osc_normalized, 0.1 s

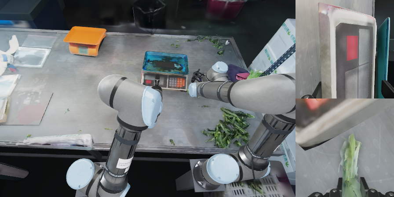R 523 -341 15, 11 17 -98, 83 -56 0, 31. L 569 -63 90, 89 -12 -44, 44 -6 90, 88. Camera -104 41 935, 54 -4 -84, -4 -100 2

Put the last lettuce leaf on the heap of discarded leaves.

[-0.015, -0.023, 0.021, 0.000, 0.000, 0.000, 0.30, 0.000, 0.000, 0.000, 0.000, 0.000, 0.000, -1.00]
